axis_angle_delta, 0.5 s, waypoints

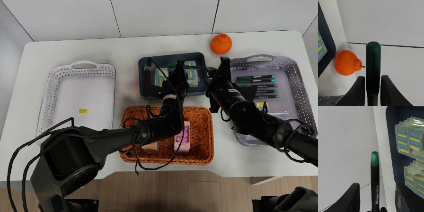R 370 -127 221, 82 18 -54, -56 14 -81, 32. L 404 -39 210, 93 -21 -31, 29 -13 95, 14. Camera -2 1 864, 40 4 -92, -3 -100 -6

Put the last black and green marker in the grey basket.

right position: 3.6 2.5 -2.2; gripper: 3.3
left position: 0.0 0.1 -0.2; rotation: 0.80 -0.25 0.54 0.9; gripper: 0.0
